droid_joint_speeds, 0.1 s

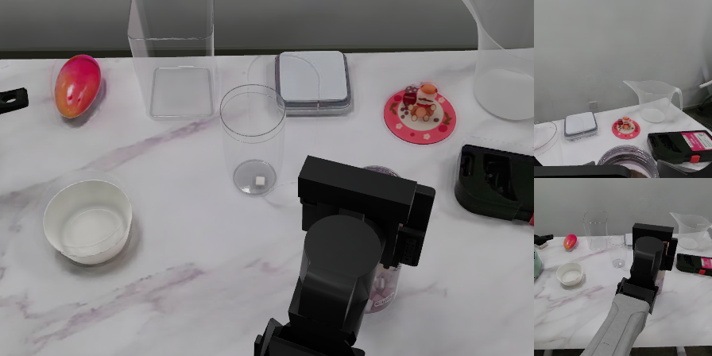R joints -41 55 32 19 -1 -4, 271 -235 222, 77 -64 -7, -64 -77 6, 66. Camera -71 8 813, 55 -20 -81, -34 -94 0

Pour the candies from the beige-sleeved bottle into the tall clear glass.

[0.09, 0.24, 0.36, -0.36, -0.13, -0.60, 0.66]
